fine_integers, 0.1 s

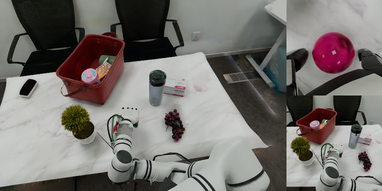R 415 -95 42, 8 7 -99, 21 -98 -5, 87, tips 47 31 152, 47 147 164, 17 89 88, 0 92 82, -18 95 79. Camera 117 220 849, 31 -53 -79, -86 -51 0
41534,-9502,4191,-30614,-3289,-1346,8712,4725,3131,15152,4728,14652,16357,1724,8873,8770,-7,9175,8195,-1826,9525,7864

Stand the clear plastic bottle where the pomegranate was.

41555,-9498,4581,-30616,-3287,-1344,9295,4729,3098,15145,4736,14685,16353,1724,8873,8769,-7,9175,8195,-1826,9525,7864
